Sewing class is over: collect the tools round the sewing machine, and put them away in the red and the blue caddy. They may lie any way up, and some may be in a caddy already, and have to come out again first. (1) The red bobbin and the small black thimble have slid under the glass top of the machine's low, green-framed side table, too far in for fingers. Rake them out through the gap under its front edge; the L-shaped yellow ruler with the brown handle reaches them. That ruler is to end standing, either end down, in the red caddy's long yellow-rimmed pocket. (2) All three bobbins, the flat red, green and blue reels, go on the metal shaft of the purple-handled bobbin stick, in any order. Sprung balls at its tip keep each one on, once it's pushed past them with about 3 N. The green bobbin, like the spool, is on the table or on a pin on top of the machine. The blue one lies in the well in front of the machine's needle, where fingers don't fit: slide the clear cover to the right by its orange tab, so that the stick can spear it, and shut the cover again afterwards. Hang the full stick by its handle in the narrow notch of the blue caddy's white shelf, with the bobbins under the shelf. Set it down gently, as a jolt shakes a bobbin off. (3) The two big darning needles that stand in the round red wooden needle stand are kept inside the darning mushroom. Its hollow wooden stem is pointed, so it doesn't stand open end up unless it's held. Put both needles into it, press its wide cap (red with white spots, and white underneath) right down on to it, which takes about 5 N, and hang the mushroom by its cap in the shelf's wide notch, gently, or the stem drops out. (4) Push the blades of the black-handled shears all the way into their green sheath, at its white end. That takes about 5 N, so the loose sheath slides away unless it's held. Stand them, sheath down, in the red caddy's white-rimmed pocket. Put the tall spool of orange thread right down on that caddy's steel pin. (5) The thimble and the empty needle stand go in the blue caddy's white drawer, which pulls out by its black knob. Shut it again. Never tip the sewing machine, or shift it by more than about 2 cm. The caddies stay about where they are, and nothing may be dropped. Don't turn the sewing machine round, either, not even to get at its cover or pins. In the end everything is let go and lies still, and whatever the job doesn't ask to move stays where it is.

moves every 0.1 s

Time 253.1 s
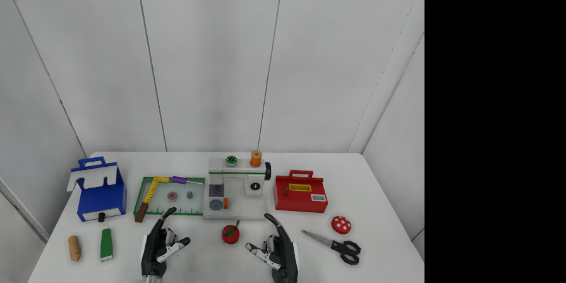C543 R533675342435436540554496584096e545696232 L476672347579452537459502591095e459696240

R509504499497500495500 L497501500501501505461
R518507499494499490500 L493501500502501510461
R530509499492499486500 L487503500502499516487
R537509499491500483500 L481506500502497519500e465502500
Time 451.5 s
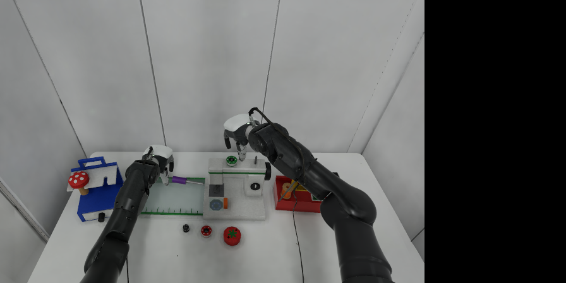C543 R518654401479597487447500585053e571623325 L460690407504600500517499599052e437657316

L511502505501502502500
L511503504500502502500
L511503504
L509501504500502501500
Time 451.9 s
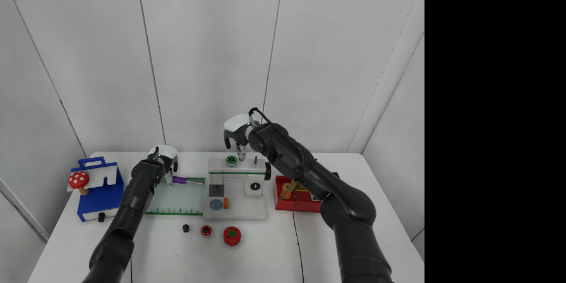C543 R518654401479597487447500585053e571623325 L463692409502600499519500598052e440656317

L508501504501502502500
L508500504501502502500
Re497508500 L508501503
Re497508500 L506500503
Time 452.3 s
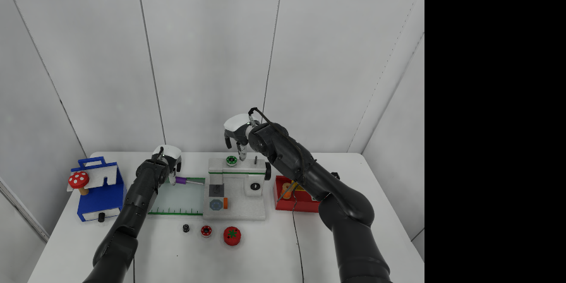C543 R519654401480597487447500585053e571624325 L465693409501600500520500598052e442655318

R498501499 L503499502
L501497502
L500497502
L500498502
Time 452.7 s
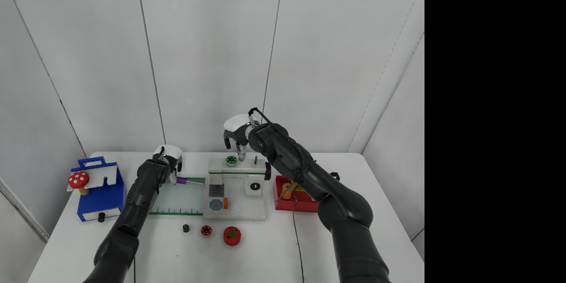C543 R518654401479597487447500585053e570625325 L466693410500600500520500598052e442655319

L500498501
hold
hold
hold
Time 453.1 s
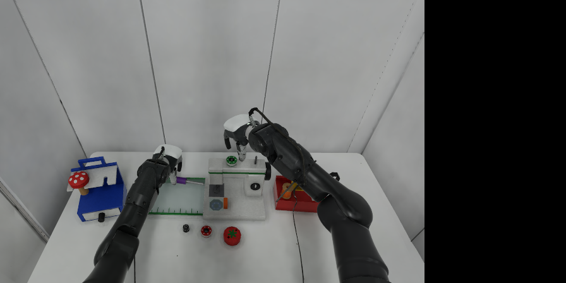C543 R518654401479597487447500585053e570626325 L466693410500600500520500598052e443654319

R496509499 L499508500
R493518497501499500500 L499517500
R491523496 L499522500
R493522496 L499524498
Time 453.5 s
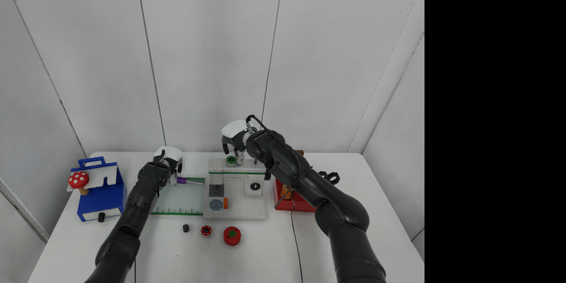C543 R517660400479597487447500585053e570629325 L466697411500600501521499598052e443655318

R495515497 L499516498
R498506499500499500460e497510499 L500508498499500500460
R499501500501499500460e498507499 L500503499499500500460
R497499500500499502470 L500502500499500500480
